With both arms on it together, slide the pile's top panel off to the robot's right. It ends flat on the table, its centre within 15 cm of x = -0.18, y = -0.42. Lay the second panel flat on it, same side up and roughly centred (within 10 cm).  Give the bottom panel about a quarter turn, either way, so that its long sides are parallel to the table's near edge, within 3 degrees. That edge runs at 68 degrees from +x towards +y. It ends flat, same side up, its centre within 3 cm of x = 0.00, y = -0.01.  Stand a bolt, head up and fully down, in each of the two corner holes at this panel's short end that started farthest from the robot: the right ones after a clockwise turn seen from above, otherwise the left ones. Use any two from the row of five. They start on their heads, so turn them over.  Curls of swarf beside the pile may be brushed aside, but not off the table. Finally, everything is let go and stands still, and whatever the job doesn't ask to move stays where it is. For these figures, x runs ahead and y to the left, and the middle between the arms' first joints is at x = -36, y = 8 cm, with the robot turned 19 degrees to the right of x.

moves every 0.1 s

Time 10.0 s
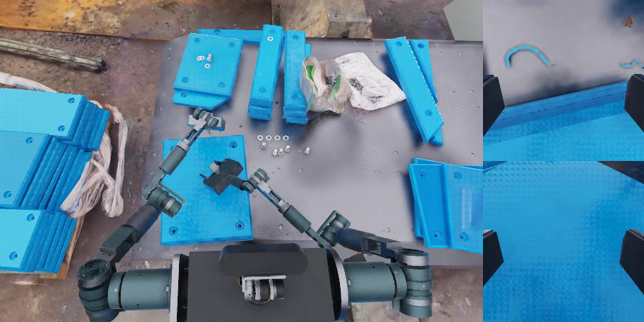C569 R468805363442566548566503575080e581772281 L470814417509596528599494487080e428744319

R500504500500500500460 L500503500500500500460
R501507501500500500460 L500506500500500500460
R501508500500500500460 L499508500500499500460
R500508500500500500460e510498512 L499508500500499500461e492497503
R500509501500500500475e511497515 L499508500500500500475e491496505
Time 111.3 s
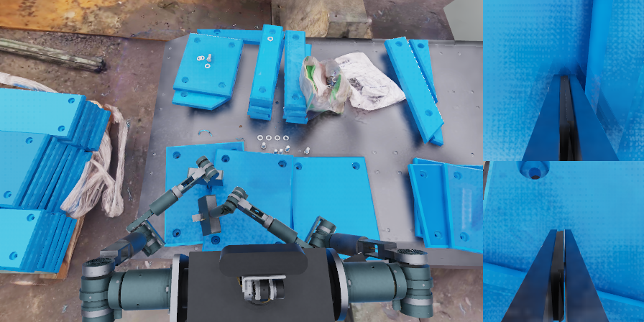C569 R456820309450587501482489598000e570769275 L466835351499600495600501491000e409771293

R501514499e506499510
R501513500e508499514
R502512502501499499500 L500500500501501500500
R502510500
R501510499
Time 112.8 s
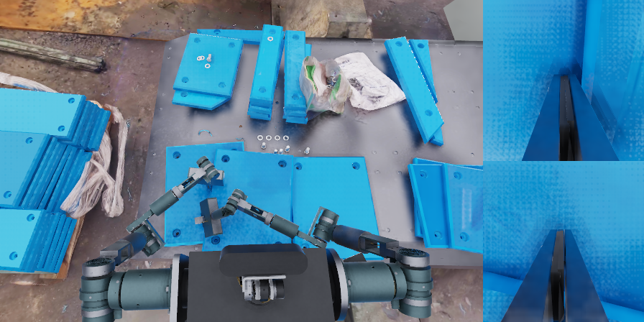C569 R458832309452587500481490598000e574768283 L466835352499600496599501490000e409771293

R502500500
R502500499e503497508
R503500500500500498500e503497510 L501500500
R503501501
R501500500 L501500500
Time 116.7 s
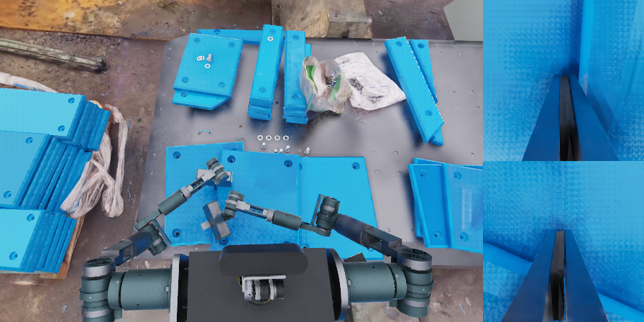C569 R469832306467594503457482589000e578763293 L475835350497600496600502491000e416771294

R509500497504492496500 L512499497
R509500497503492496500 L511499497
R511499496504488495500 L513499497
R512499496504486495500 L515499497
R512499496504487495500 L515499497
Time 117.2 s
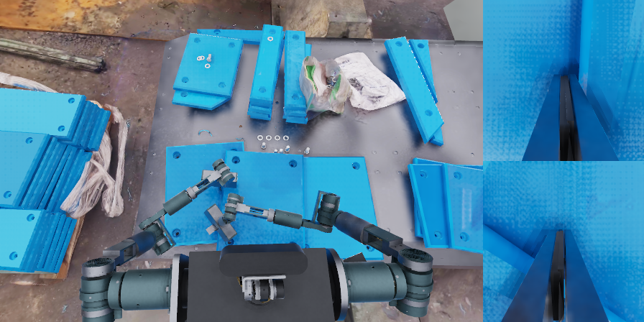C569 R475832304475597504438481576000e579762296 L481835349497600496600503491000e420770295

R512499496504487494500 L514499496
R512499496504486494500 L514499496
R512498496504486495500 L515500496
R512499495503487494500 L515500496
R512499495503487494500 L515499496
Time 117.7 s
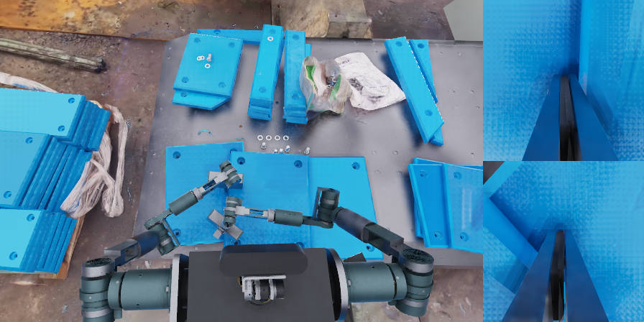C569 R483832302485599506419485557000e579759300 L487835348497600496600503491000e425770295

R512499496503487494500 L515499496
R512499496503487494500 L515499496
R512498495503486495500e501501499 L515499496
R512498495502486495500e503503498 L514499496
R512500494501488495500 L514499496
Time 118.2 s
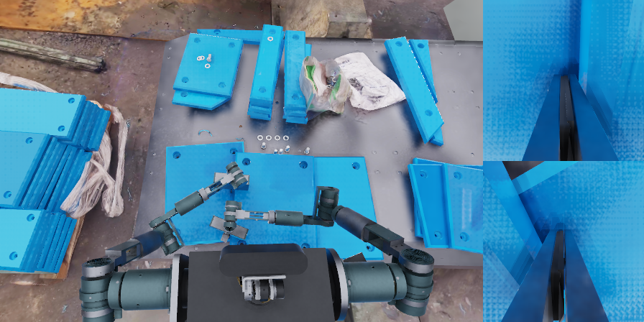C569 R490832300494599509406492534000e579759301 L494835346497600496600503491000e430769295

R506500497501493498500 L510499498
R507499497501492498500 L510499498
R511499496500489496500 L512499497
R507499498500493497500 L510500497
R507499498501493497500e502504497 L510499497
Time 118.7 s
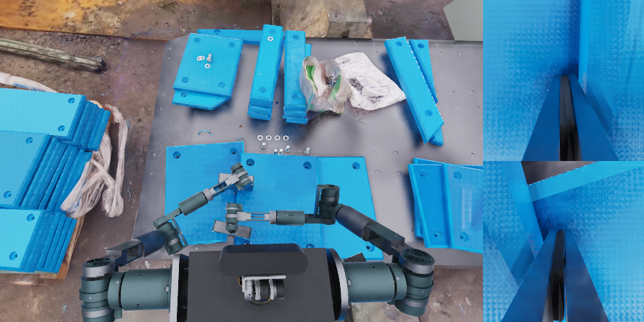C569 R495832299499600510402497519000e581758302 L498835345497600496600503491000e433768296

R510499496501489496500e503504497 L512499497
R506500495500493498500 L510500498
R507499497 L511499498
R511499497 L514499497
R513499497500499501500 L516499496
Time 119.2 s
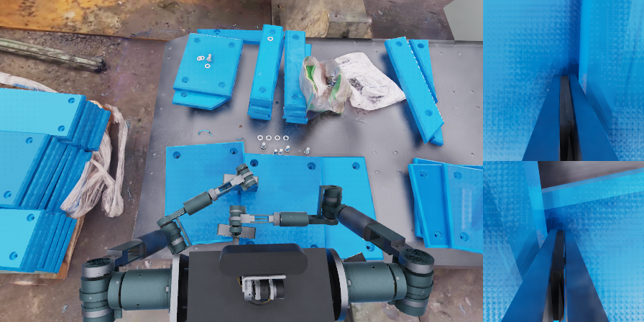C569 R500832297501599510401500510000e584760302 L503835344497600496600503491000e437767296

R513500497 L516499496
R513500497e514508496 L516499497
R510499498e510508494 L513499497
R510500497 L513499497500501497500
R511499497 L515499497500501495500
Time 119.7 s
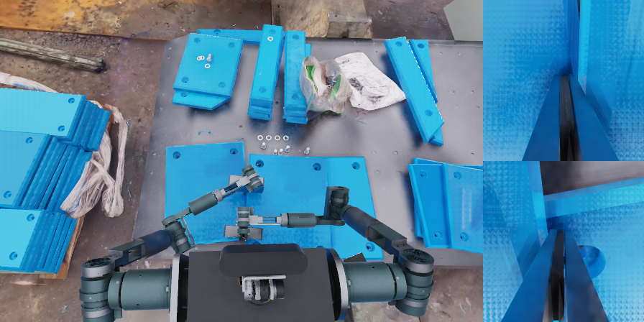C569 R507832296500599510400499509000e591762302 L510835343499600496600501491000e441765296

R514499497 L516499497500500495500
R514499498 L516499497500500495500
R514500498 L516499497500501495500e500499502
R509500498500499500500 L512500497500501496500e499499503
R509500498 L511499499501505496500
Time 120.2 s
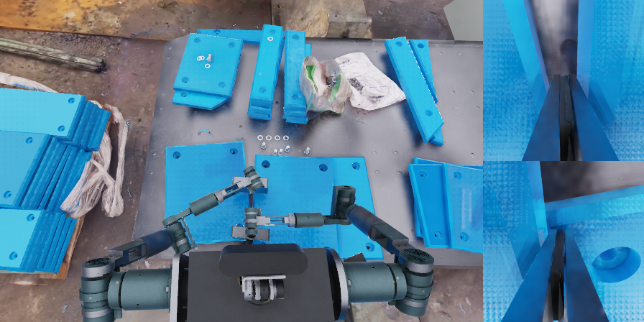C569 R513832295500599510400499509000e597763303 L517835342507600497599493490000e442765296

R512499498e512505496 L512499499502509496500
R514499497e514505496 L513500498502510496500
R513500496499499500500 L513499498502510495500
R513499497 L512499499503511495500
R513499498 L512500498502510496500
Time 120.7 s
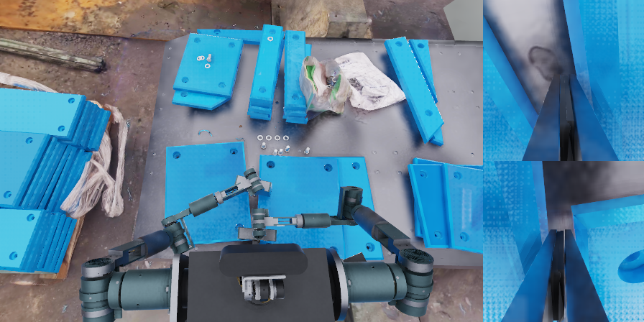C569 R520831294500600510400499507000e604764303 L522835342514599499595486472000e441766296

R513500498500499500500 L512500499502511496500
R513500498 L513499500503512495500
R514499498 L512499499504512495500e501503495
R513499498 L512499499504512496500e502504494
R513500498500499500500 L513499499503512495500
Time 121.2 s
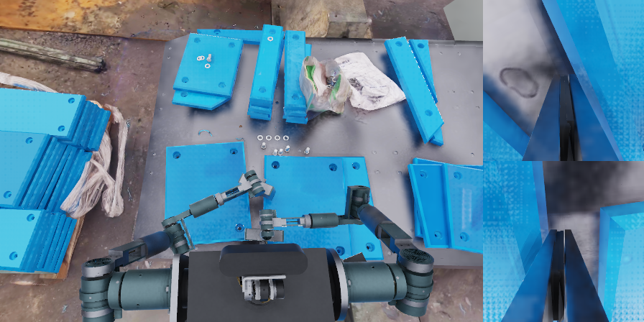C569 R527831293500600510400499505000e610764303 L528835342521598501585482451000e441766295

R514500498 L513499499503512495500
R514500498 L513500499504511496500
R513500498 L513500500505511496500
R513499498500499500500 L513499500505512495500e502504493
R513499498 L513500500505512495500e502505492
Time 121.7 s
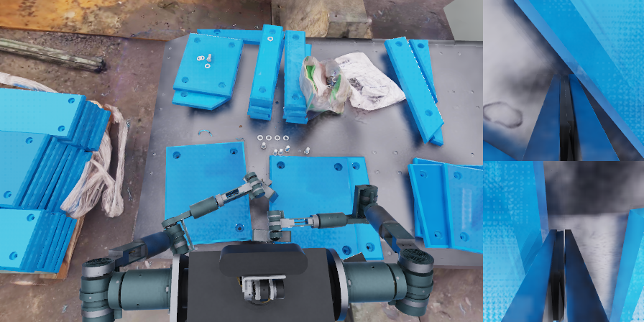C569 R534831293500599510400499504000e617763304 L535835342530595503571480433000e441767295

R514500499 L514500499505511495500
R514500499 L513500499505511495500
R514500498499500499500 L513500499506511495500
R514500498498499498500 L513500500507511495500
R513499499498499497500 L513500500506510496500e503505491
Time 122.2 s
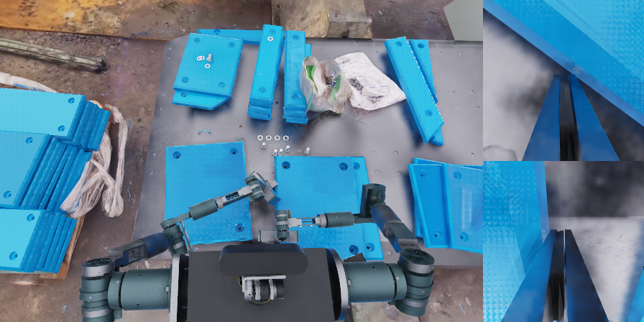C569 R541831292502600508400501502000e623762304 L541835343538592507554483417000e440767294

R513499499498500497500 L513500500506510496500e505505489
R513500499498500497500 L514500499506510495500
R514500499498500496500 L513500500506510495500
R514500499498500496500 L513500500506510495500
R514500499498500496500 L513500500506509494500e502504493
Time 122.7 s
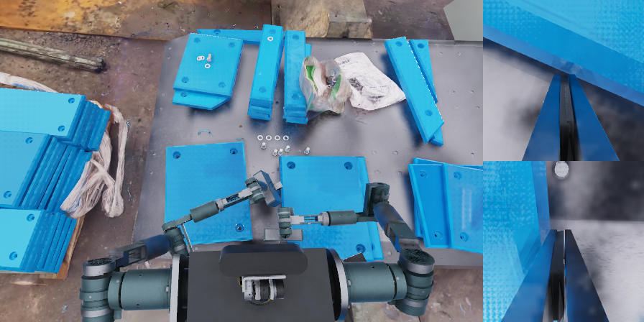C569 R549831292509600505400508501000e626761305 L548835343548587509536490407000e441769292

R513500499498500497500e504493506 L513500500506508495500e504504491
R513500499498499497500e504493507 L514500499505509495500
R514500499499499496500 L514500500506510495500
R513499499499500496500 L512500500505508495500
R511499499498500497500 L510500499503504495500e503503493
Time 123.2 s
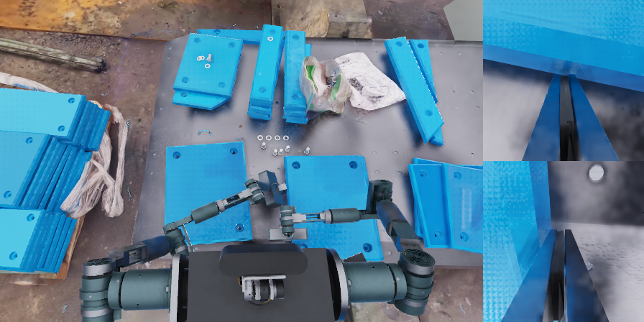C569 R556831291515599502401515500000e628759307 L555836344557582510521497402000e442769290

R509500499498499498500 L510500499502501495500e505505489
R510500499498500498500 L510501498501499495500
R509500499498500498500 L509500499500499496500
R509500500498500498500 L509500499500499496500
R510500500498499498500 L510500499501499495500
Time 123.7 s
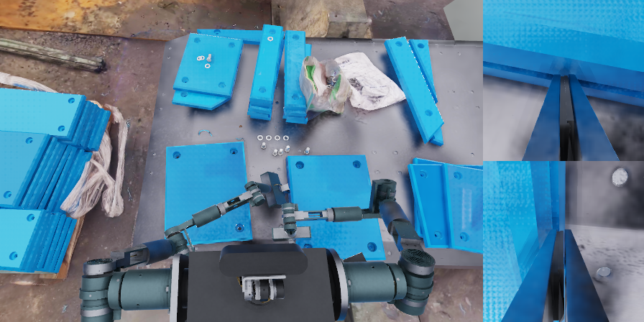C569 R561831291519598499402519498000e630757308 L560836344563576512522497403000e443771287

R510500499498499498500e505493505 L510500498501499495500
R509500499498500498500e504493506 L509500498501499495500
R503499500500500499500 L503499499500500499500
R496498500 L496498499499501502500
R493497500501500502500 L495497500499501503500
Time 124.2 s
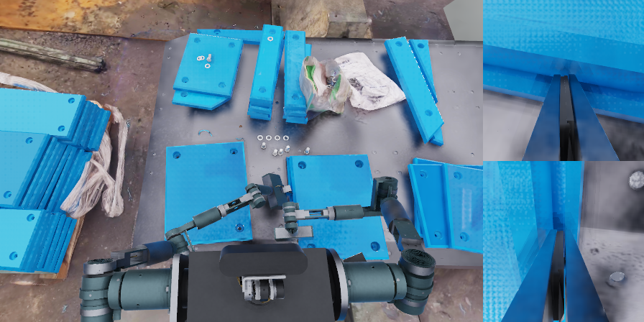C569 R564831291522598497402521497000e631756309 L562835342566574512522496403000e444771285

R492497500502500502500 L494497501500500503500
R494493500 L496492501
R495488500 L497488501
R496486501 L497486501
R495486500 L497486501
